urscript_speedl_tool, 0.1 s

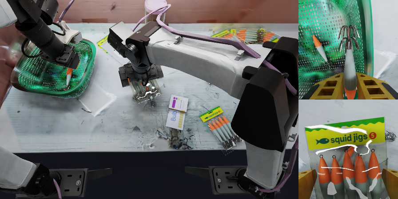R -29 463 296, -6 96 27, 96 -2 27, 91. L -276 418 319, 4 99 10, 97 -1 -26, 16. Camera 550, 0 91 41, 100 0 0

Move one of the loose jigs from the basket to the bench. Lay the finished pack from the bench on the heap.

speedl(in_tool([0.018, 0.141, -0.015, 0.00, 0.03, -0.01]), a=5) # right
rq_move(118) # right
speedl(in_tool([0.029, 0.141, 0.005, 0.01, -0.01, -0.03]), a=5) # left
rq_move(255) # left
